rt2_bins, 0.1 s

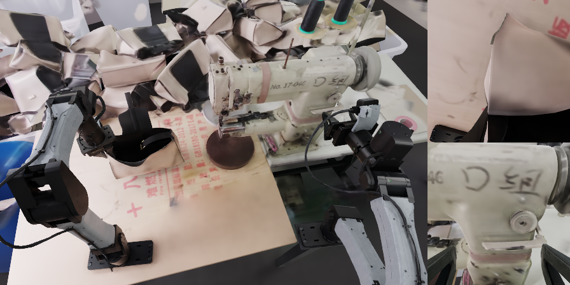R 263 -348 297, 98 8 -17, 8 -100 -1, 79. L 290 367 161, 0 -1 -100, 45 -89 0, 15. Camera -152 44 850, 54 -4 -84, -10 -100 -2

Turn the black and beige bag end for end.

0 128 128 128 128 128 128 47 129 127 128 128 128 115 255
